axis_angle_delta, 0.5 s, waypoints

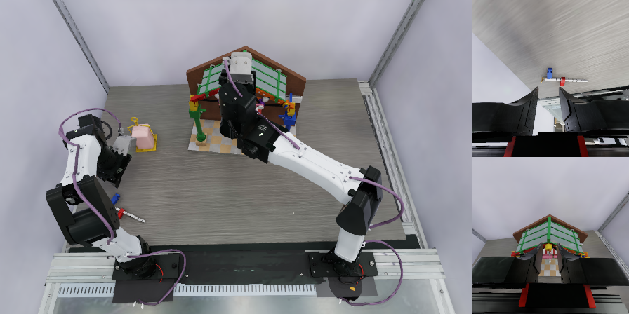R 400 -1 402, 99 -12 0, -12 -99 -1, 29. L 254 428 102, 11 5 -99, -38 -92 -9, 43. Camera -162 7 966, 50 1 -87, -1 -100 -2

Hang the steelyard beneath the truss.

right position: 0.1 0.1 -0.2; rotation: -0.74 0.67 0.05 0.2; gripper: 2.9
left position: -2.0 1.5 -2.7; rotation: 0.13 0.98 -0.15 9.8; gripper: 4.4
